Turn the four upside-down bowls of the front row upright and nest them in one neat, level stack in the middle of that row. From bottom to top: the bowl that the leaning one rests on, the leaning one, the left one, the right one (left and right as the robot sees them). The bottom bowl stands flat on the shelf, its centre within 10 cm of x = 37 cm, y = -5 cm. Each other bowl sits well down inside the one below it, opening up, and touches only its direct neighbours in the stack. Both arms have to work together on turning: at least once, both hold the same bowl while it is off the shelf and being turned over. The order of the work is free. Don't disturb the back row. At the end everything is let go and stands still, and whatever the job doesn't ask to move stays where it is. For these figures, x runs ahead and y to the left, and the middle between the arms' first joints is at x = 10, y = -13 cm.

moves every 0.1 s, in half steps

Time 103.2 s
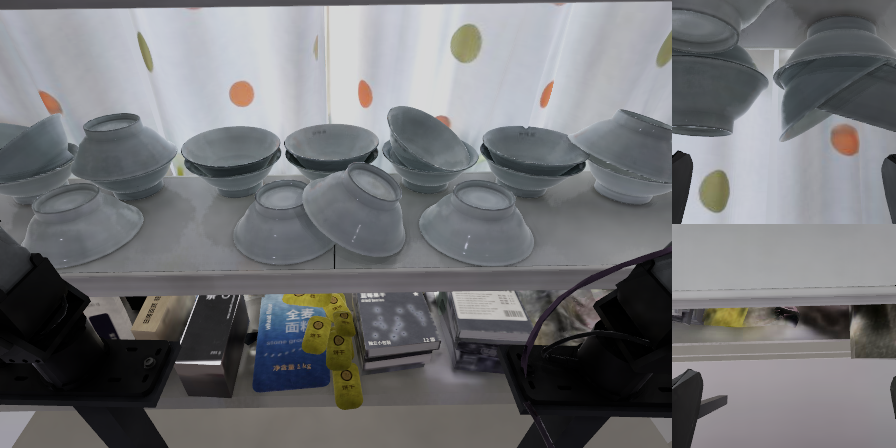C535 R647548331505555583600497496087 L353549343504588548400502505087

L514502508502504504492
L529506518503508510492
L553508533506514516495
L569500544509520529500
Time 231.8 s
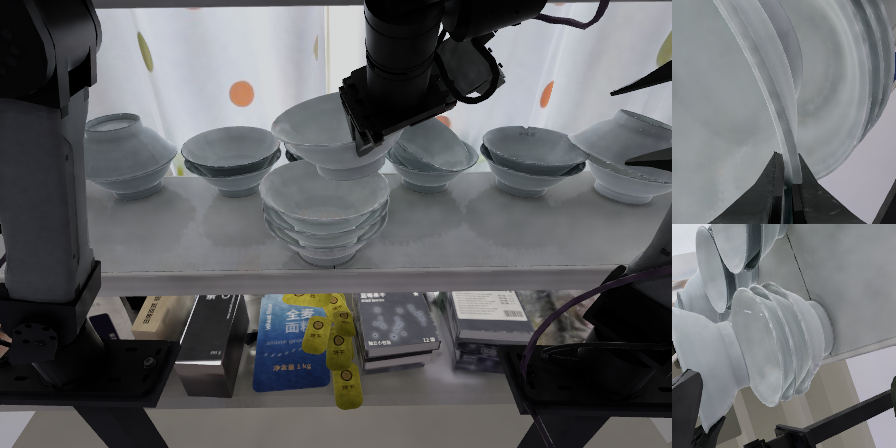C535 R592544358457548577536587466087 L508547351510578562536555425003

L447520499498498530499
L454516499499500526499
L465510497498500520499
L476504500500500514499
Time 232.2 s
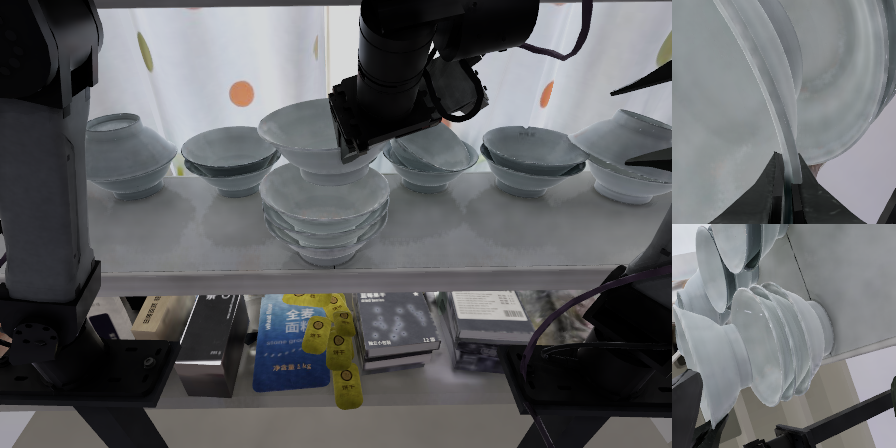C535 R592544358457548577536587466087 L504550350502580561531557424003

L484500501501500508499
L492498501
L496498502
hold
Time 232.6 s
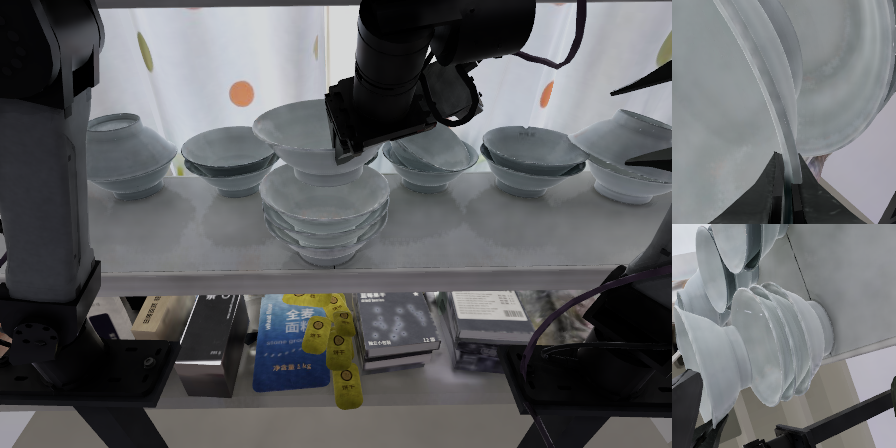C535 R592544358457548577536587466087 L502550350500580560529558424003

hold
hold
L500496503
L502496501
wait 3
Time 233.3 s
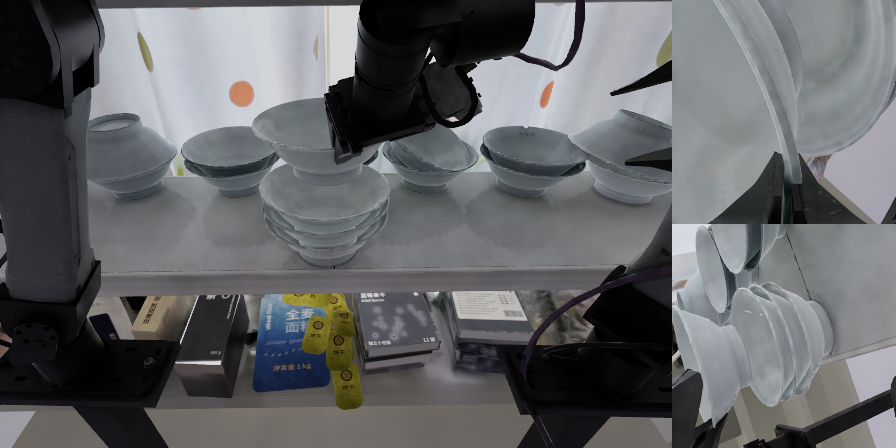C535 R592544358457548577536587466087 L502550351500579561529559424003

hold
hold
L502512501
L500526503
L502548504
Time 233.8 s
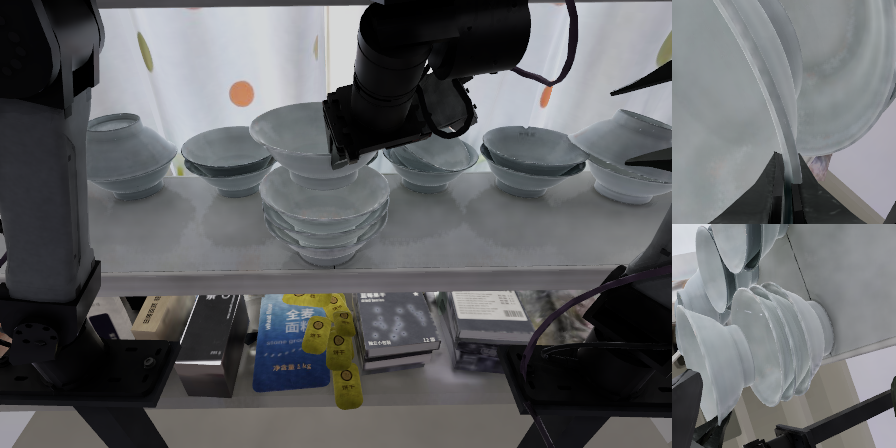C535 R592544358457548577536587466087 L500553351496579561526559424003

L508556506500500493499
L514536508501500488499
L519526508502500484499
L521522508503498482499
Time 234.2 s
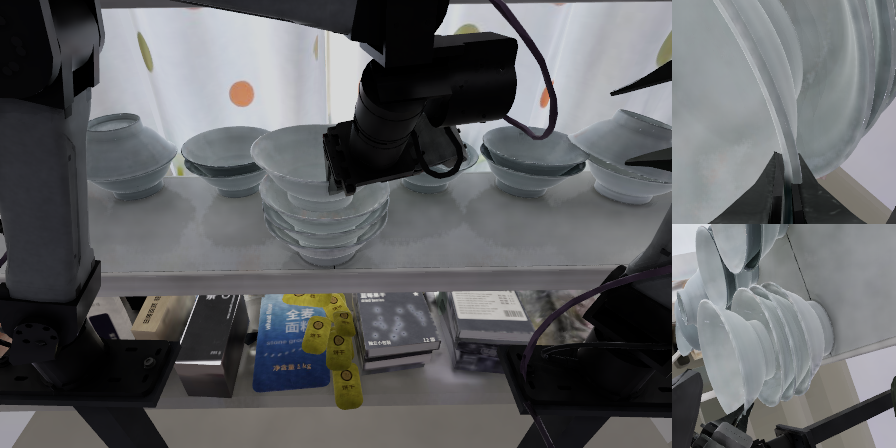C535 R592544358457548577536587466087 L500562351494579560524560424003

L517526507502498484499
L515512506502498484499
L515508506503498482499
L515508506502498484499
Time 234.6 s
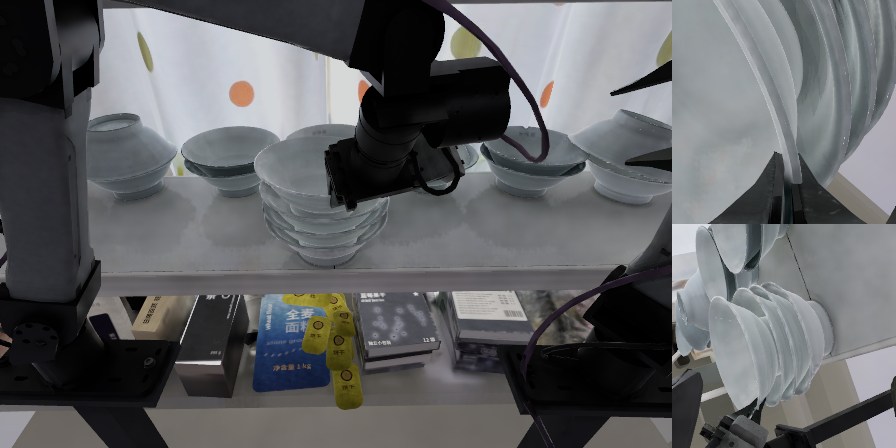C535 R592544358457548577536587466087 L500567351494579561524560424003

L511508505502498484499
L514504505502498484499
L514498505502498484499
L514496505502498484499
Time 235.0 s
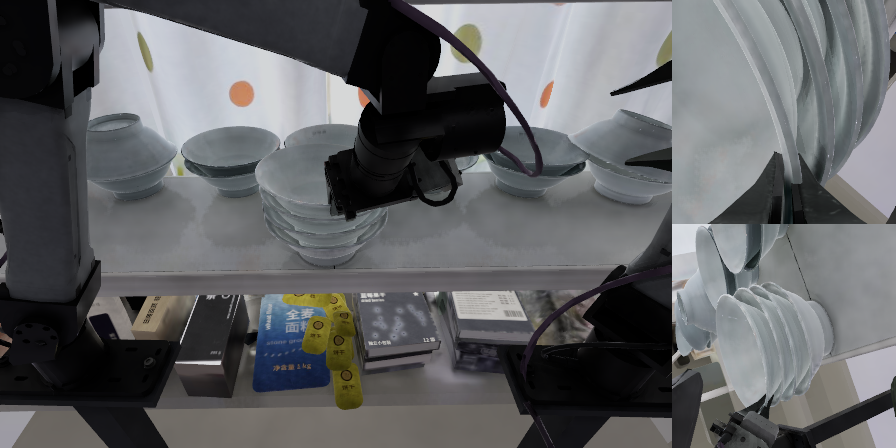C535 R592544358457548577536587466087 L500570351495579561525560424003

L511500505502498487499
L509504504502498487499
L510500503499498487499
L512498501498498486499
